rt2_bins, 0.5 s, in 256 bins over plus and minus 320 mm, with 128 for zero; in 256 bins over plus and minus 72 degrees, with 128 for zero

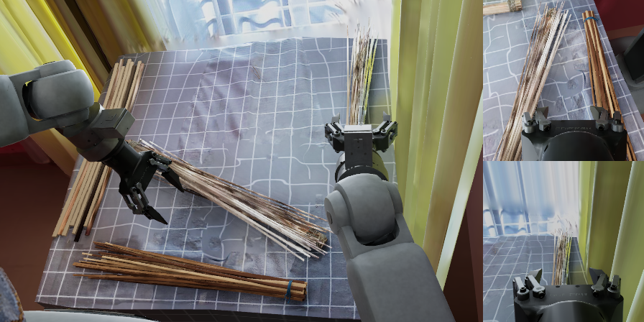R 605 -174 120, 92 0 -40, 0 -100 0, 78. L 420 168 97, -11 -35 -93, -97 23 3, 72. Camera -11 -189 858, 55 25 -79, 13 -97 -21

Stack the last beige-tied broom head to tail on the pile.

0 163 132 113 128 139 124 59 96 124 121 148 120 141 75
